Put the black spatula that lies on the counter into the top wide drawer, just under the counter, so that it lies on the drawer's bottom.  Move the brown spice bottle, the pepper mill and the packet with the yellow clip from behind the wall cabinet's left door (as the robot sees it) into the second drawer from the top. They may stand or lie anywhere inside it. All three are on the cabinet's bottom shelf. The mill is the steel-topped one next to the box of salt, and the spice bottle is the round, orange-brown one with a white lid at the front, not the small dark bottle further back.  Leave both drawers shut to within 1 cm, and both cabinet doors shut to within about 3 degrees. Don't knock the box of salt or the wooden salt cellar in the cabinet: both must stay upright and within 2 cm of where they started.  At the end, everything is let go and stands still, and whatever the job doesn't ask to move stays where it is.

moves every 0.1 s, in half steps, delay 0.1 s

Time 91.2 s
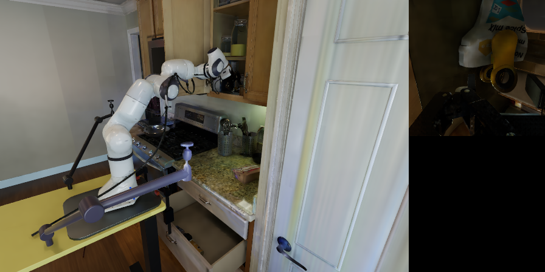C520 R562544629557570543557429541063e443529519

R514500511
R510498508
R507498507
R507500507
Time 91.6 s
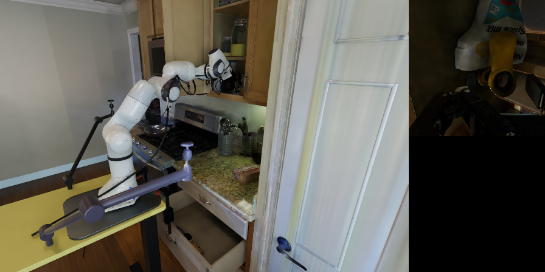C520 R563545630557570543557428540063e444531521

R507502507
R507502505
R504502501
hold
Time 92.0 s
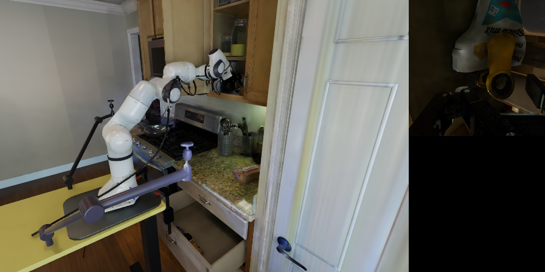C520 R564545631558570543556428542063e445533522

hold
hold
hold
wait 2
R498500498500500502460
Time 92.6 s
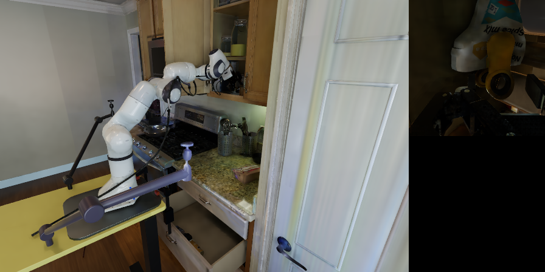C520 R564545631558569543555428542063e445533522

R498498498500500502460
R498500498500500502460
R498500498500500502460
R488486492500500502462
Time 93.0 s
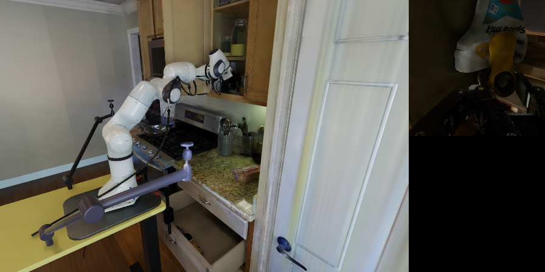C520 R564545631558569543555428542035e445533522

R481474487500498502470
R457462468500498502472
R433456448500498502473
R406468424500498502473
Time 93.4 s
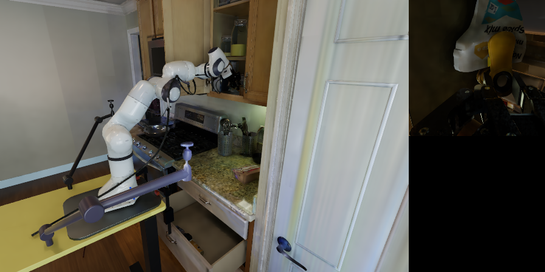C520 R563541629558569543555428542027e443530520

R385482410
R359500391
R339514374
R341548353495500505490
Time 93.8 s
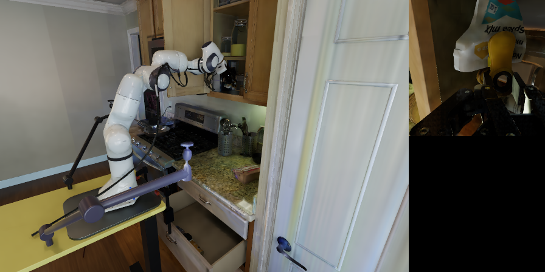C520 R549531618558567546554426540027e428514507

R350588333490500510490
R387634318484500513490
R423644311484500513490
R451634312488502511490
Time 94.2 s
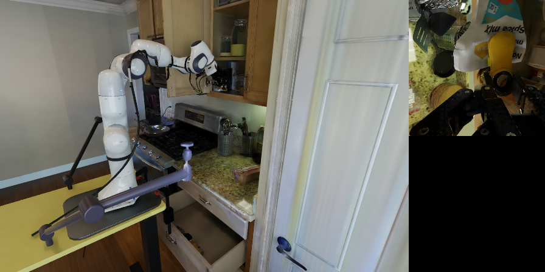C520 R533544596552575542559434546027e409503495

R464622315489500508490
R468614323489500508490
R467610329489498508490
R466608335489498508490
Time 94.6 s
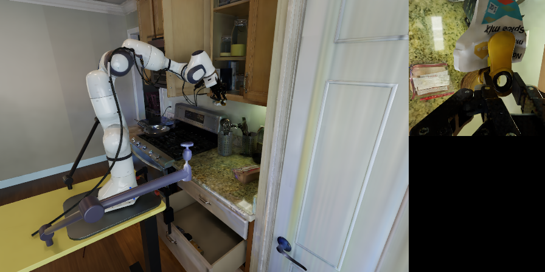C520 R530562569545582536564442550027e398501489

R467610339490498510490
R466614344488500511490
R466616348486500511490
R465620352484500511490
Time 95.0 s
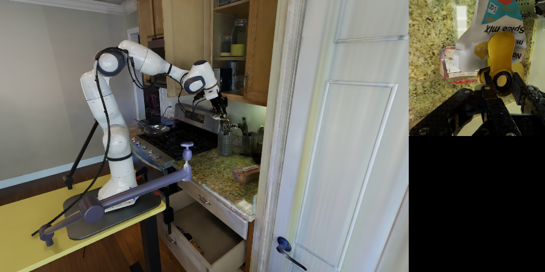C520 R528578548539586532568450553027e395501485

R466620356484500511490
R467624360482500510490
R469626359482500510490
R473632363477500508490
